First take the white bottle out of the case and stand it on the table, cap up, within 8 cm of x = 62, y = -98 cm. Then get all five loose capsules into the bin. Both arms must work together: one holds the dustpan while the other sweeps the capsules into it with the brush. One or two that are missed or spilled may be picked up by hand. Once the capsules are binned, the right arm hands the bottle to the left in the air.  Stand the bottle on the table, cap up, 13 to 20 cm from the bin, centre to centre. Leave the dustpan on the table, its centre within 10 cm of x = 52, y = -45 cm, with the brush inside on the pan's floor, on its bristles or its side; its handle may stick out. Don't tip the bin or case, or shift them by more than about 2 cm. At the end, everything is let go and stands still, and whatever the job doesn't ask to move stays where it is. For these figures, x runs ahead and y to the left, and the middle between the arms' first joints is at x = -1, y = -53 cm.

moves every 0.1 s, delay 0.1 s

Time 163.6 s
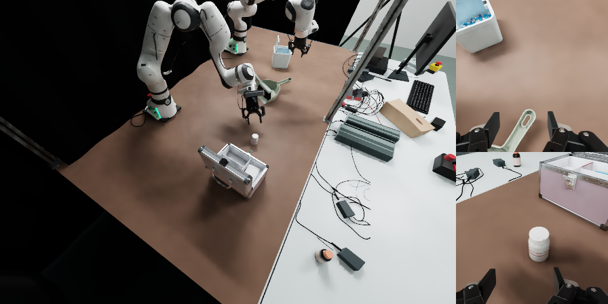C554 R541698445516557419402500480075e451570495 L619651572522590538586501448063e550584652

R496505488498500500500
R496506487498501499500
R497505490
R498503493498500500500
R498502494
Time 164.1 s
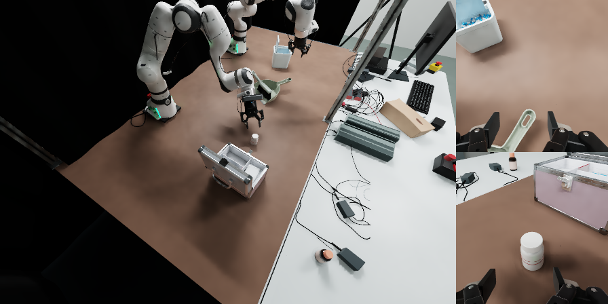C554 R540700440516554417402499481075e453571494 L619651572522590538586501448063e550584652

R498503495
R499503494499500499500
R498503493
R498504494
R499502497
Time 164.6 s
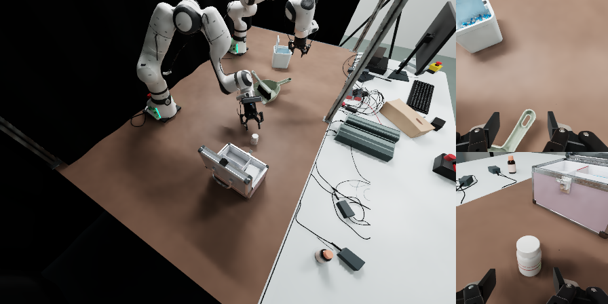C554 R539701437516553416402500481075e454572494 L619651572522590538586501448063e550584652

hold
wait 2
R500503496
R500506493
R501512486
R503514482
